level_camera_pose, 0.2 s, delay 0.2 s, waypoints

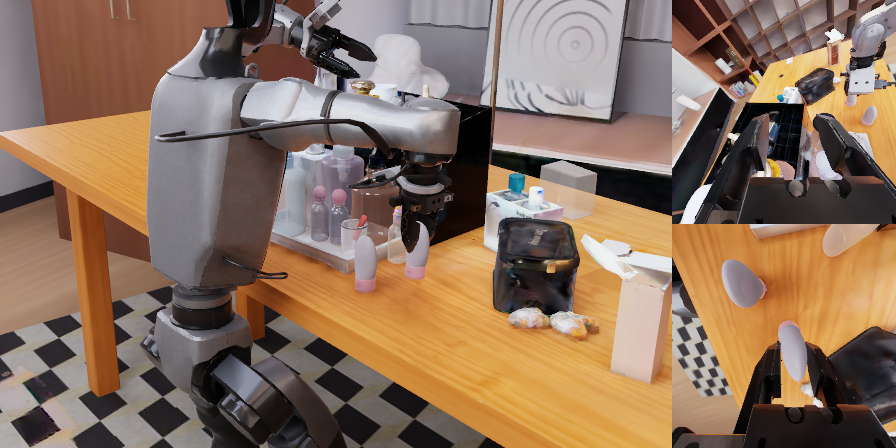R 124 445 1130, -2 99 12, 81 -5 59, 26. L 46 221 1369, 85 35 -39, -51 39 -77, 50. Camera 530, 0 35 94, 100 -1 0
R531611532498599512581495559026 L511555592585535461449539423050

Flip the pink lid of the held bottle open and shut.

R533614532501599511581492559012
